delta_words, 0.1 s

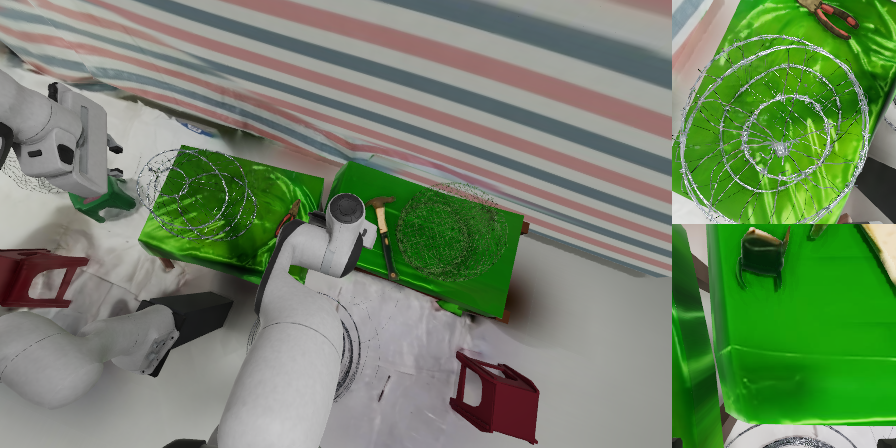R 18 741 130, -2 100 -2, 93 1 -37, 78. L -492 490 254, 3 100 2, 19 2 -98, 45. Camera 900, 0 98 22, 100 0 0

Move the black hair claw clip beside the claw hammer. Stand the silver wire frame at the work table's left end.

R right 6 down 34 away 46 tipright 1 L left 1 down 1 away 4 tipnear 1 cw 2 tipleft 2
